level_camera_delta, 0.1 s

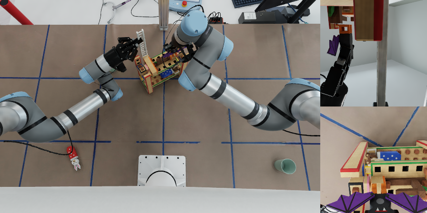R 47 798 492, -18 94 30, -88 -2 -48, 38. L -110 743 493, 85 -25 47, -48 1 87, 11. Camera 1103, -2 97 24, 100 2 0

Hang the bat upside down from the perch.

R489516506500500500462 L500500500500500500489
